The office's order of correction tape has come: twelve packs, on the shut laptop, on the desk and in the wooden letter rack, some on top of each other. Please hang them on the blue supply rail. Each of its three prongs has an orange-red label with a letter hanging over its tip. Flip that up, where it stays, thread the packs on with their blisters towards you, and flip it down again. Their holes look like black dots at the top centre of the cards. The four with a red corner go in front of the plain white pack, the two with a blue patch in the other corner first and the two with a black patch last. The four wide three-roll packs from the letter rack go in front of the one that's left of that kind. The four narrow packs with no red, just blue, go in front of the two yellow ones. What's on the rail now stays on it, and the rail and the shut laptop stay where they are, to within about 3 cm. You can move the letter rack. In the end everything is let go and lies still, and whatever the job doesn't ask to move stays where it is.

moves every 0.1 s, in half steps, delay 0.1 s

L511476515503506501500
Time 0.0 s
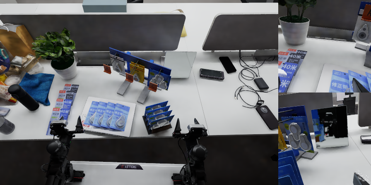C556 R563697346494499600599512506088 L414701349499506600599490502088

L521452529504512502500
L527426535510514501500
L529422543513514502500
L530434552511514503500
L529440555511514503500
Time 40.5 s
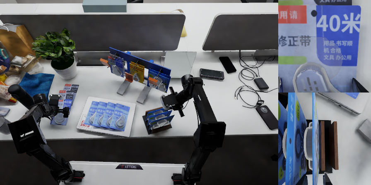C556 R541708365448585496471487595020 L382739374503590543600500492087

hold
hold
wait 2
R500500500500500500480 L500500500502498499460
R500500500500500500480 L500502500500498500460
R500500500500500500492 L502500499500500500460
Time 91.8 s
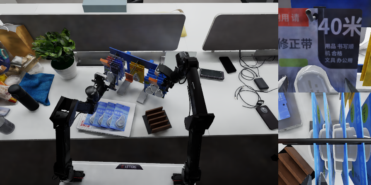C556 R534691393452586516542507590011 L458706424541492591591500458068

R530494488
R532490484
R529484486
R521484488
R515488489
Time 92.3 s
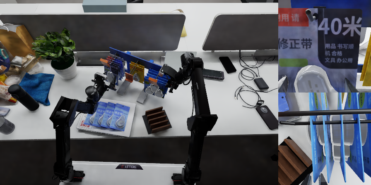C556 R540690391453587516543507590011 L458706424541492591591500458068

R512488489
R512488489
R513488490
R511488491
R506490494
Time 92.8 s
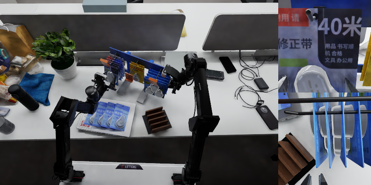C556 R543689389453587515543507590011 L458706424541492591591500458068

R500490496
R498492497
R498492497
R498492497
R499490498
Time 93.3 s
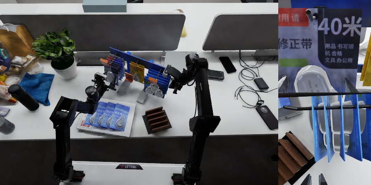C556 R544689388453587515543507590011 L458706424541492591591500458068

R499492498
hold
hold
hold
hold
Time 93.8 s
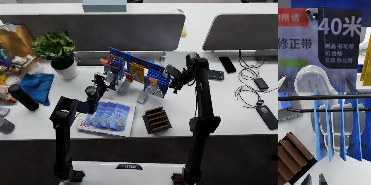C556 R544688388453587516542507590011 L458706424541492591591500458068

hold
R488482495506514506540 L500500500500500500521
R477462488513526511540 L500500500500500500521
R468446484519534517540 L500500500500500500518
R468448484521534520540
R467464482521536520532
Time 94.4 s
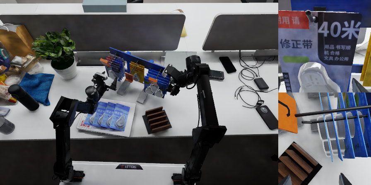C556 R540682383450582529554504584064 L458706424541492591591500458087

R467472482521536520516
R466480492524536514500 L484486479497506506500
R469488502527538510500 L470470459494512513500
R481494511519528505500 L475466468496510509500
R486492515520526503500 L480452486495514512500
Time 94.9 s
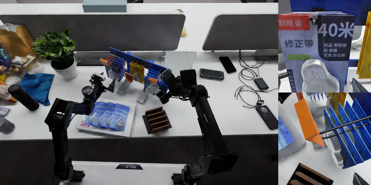C556 R531678377450570552572500569087 L455703420545496589589503455087

R484496516523528503500 L487450494487520517500
R484494512520524503500 L489448497490520515500
R487486517523528503500 L485444490489520513500
R484486516525530504500 L485452478483526514500
R486488515524526505500 L488454479486522512500
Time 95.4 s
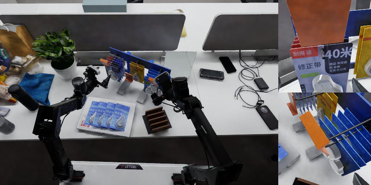C556 R526678377459561568582492556087 L451691418556507582582508443087

R487480514526528508500 L487450477486524512500
R485476511528532512500 L486456471480530514500
R483472503530536517500 L487452466479538512500
R488468500531536519500 L486454467480538509500
R493466499530536524500 L494462465477540504500
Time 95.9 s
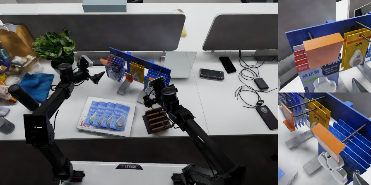C556 R520676375470546584592490539087 L447677414571520567567509426087

R495466498529534527500 L496464465477542499500
R493476532522526522500 L525486488483530498500
R492484562516520516500 L554504511487518498500
R495492556509512508500 L550510515492508498500
R496494558506508506500 L549508518
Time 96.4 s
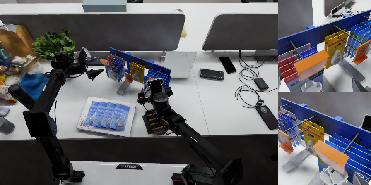C556 R517674380479531593597497523087 L452671413584527547549502413087

R496494569506506506500 L552506526
R495498556505504504500 L543504524
R480496518504504502500 L527502491
R464488493506504503500 L508496466
R466494476506504503500 L496498452
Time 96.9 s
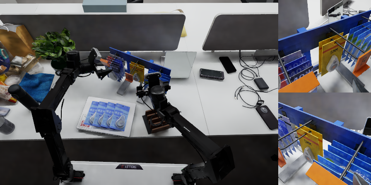C556 R512675388480530593598498522087 L461675414584528547549499413087

R477504467505506504500 L485498449
R480516465505504504500 L485512453
R485524469505504504500 L486524460
R496536484505506504500 L491536473
R499540494505506504500 L495540482
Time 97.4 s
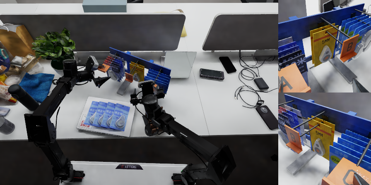C556 R508681380480530593598498522088 L458679406584528547549499413088

R500520500505506504500 L499522489
R502522508 L503524498
R503526514 L508528502
R504532516 L507534505
R504516511 L505522504
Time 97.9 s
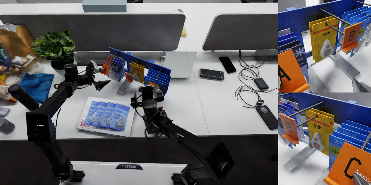C556 R508689381481529594598498521088 L458687406584527548549501413088

R506504515505502504500 L506510506
R508502518504502502500 L508506509
R506504519 L509508511
R508504518 L507506512
R508502518504504502500 L506504515
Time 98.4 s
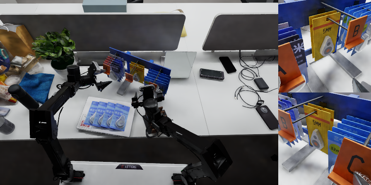C556 R509691383480529593598499522088 L459690407584527547549500413088

R508502518504504502500 L506504515
R506500515504504502500 L504502511
R504498511504504502500 L503500505
R505496509505504502500 L502498503
R504496507505504502500
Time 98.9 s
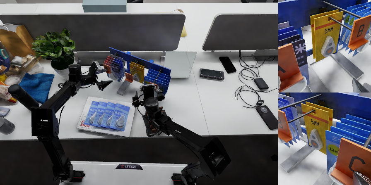C556 R510692385479529593598499522088 L460691409584527547548500412088

R503496505503504501500 L502498503
R503496505 L502498503
R504496507
R506496506503506501500
R505494504
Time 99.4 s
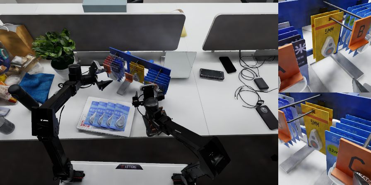C556 R510692385480529594598499522088 L460691410584527547549499413088

R504494502
R504494502
R504496502
R504496502
R504496502
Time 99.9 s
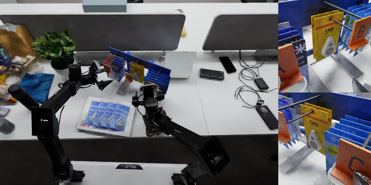C556 R510692385480528594598499521088 L460691410584527547549499413088

R504496502
R504496502
R504498502
R504498502
R503498501
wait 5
R499488473 L495494471502498499500
R494478446501502502500 L488490442503496501500
R488482433 L481486435502494499500
R507500443495492503500 L496492452503486498500
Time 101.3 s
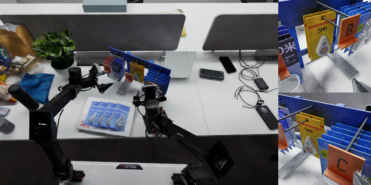C556 R512685380486523596599501514087 L460688402584526548549502413088

R537508456494492501500 L517508465502478496500
R553502463496492505500 L531512469503474494500
R548506463496490505500 L527504475506474490500
R546512464496490505500 L519500485506472487500
R546516464496490505500 L516502488506472487500
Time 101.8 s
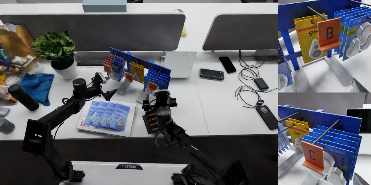C556 R526681373489520597599504510087 L468690394577520560561504421088

R517518474494486501500 L504502495504480491500
R517522470494486501500 L503502498504482491500
R527526462497488502500 L504506500506478490500
R544524456498490504500 L514510497507476489500
R515524471497488502500 L504510500503484494500
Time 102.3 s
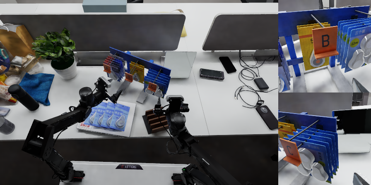C556 R540680367492515598599509507087 L473690392569509572572504430088

R511530466497486502500 L502514503504482495500
R520538459498488501500 L507520505506478494500
R534536451501490502500 L515528503507474492500
R529544449501490502500 L513526502507472492500
R524552449501488502500 L508524502507472492500
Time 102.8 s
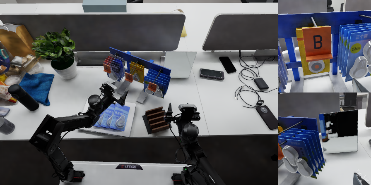C556 R552682358495508600599512504087 L479693392559500581581504441088

R518554455500488500500 L505524502508474493500
R503546469497488499500 L498520504504480495500
R492546477496486498500 L497514515501484497500
R491548480498486497500 L499510523499488498500
R490550483498488497500 L500514525500490500500
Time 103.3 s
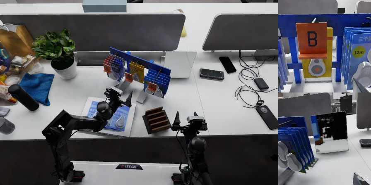C556 R561688350498501600599513502087 L484696392547493588588503453088

R488544486496486498500 L500514521498494501500
R485538490495486498500 L496514518498494501500
R482536492495486498500 L495510516498494501500
R482536492495486498500 L495514515497494502500
R483536494495486498500 L495512515498494501500
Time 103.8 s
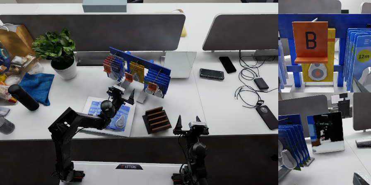C556 R564692347500497600599512501087 L486696396545491589589502455088

R483536494495486498500 L495512515497494502500
R479536496493486499500 L494512513497496502500
R477530497490486499500 L492512509
R475526500490486499500 L490516506495496503500
R475524500490484499500 L487514505
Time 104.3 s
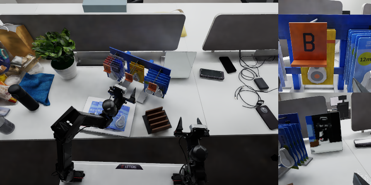C556 R565694346501496600599512500087 L487697397543490590590501457088

R475522500493486499500 L487512505
R475522500493486499500 L487512505
R482518501495490498500 L490510503
R489510501496494500500 L494508501
R494506501 L497502502
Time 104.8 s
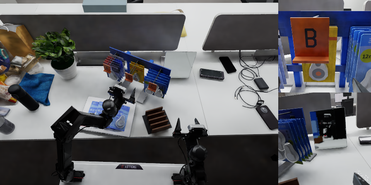C556 R563696346496498600599512504087 L487698398543492590590502457088

R497504499
hold
hold
hold
hold
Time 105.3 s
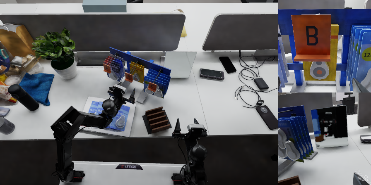C556 R562697346495499600599512505087 L486698398542493590591502458088

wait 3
L500492500496514505500
L497484499490530510500
L497480499486540515500
L502486496482542517500
L506490494482542517500
L505490493482542517500
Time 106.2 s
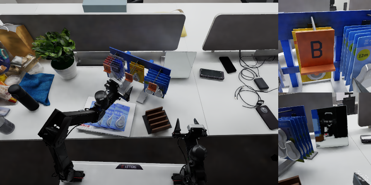C556 R562697346495499600599512505087 L484693399561504579579504439088

L504490491482544517500
L501488490482544517500
L510492494482544517500
L517494497482542517500
L540510510486530512500
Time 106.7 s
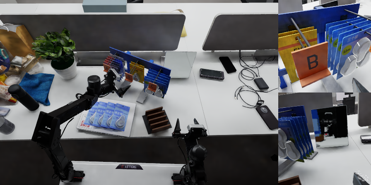C556 R562697346495499600599512505087 L484687400581520556556503417088

L558530518491518508500
L549532497493508504500
L531520473
L501500458
L484484452
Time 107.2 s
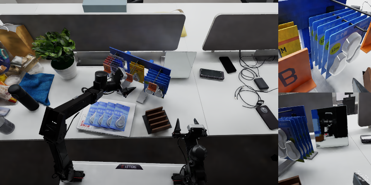C556 R562697346495499600599512505087 L492692399584528546548499412088

L485462453
L489450460503504498500
L496442472
L501438481
L509438495
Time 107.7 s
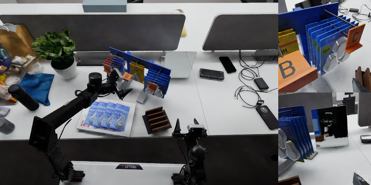C556 R562697346495499600599512505087 L488683391584527547549501413088

L514436504
L511462503
L507490501
L505500502
L505500502
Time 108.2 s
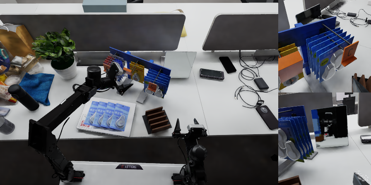C556 R562697346495499600599512505087 L489673392584527546548500412088

L505500502
L505500502
L504500502
L503498501
L503496501
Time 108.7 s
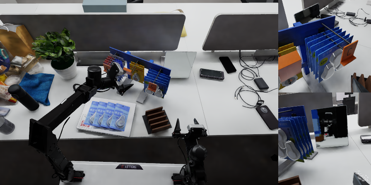C556 R562697346495499600599512505087 L490674392585528545547499412088

L501496502
L501496502
L501496502
L501496502
L495506480494496501493
L489516456483494503493
L495534455469490506495
L501552469459486509500
L505570481452482513500
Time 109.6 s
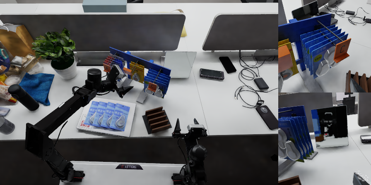C556 R562697346495499600599512505087 L490675387583532546550495414082

L506570483453482515500
L504570479454480517500
L503570477454480517500
L500570475455478518500
L496568472457478522500
